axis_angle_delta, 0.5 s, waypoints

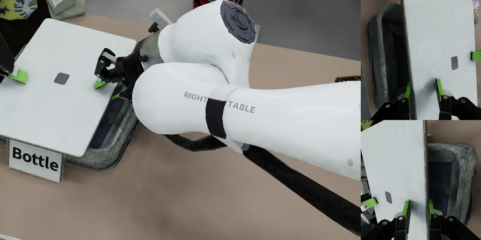R 513 325 102, 11 69 -71, -3 -72 -70, 32. L 482 502 113, 29 -56 -77, -2 -81 59, 40. Camera 27 58 747, 56 14 -81, 24 -97 0

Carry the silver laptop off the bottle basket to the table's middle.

right position: -0.2 0.7 1.9; rotation: 0.91 -0.05 -0.42 1.0; gripper: 0.0
left position: 0.0 -0.6 1.2; rotation: -0.65 0.19 -0.74 0.9; gripper: 0.0
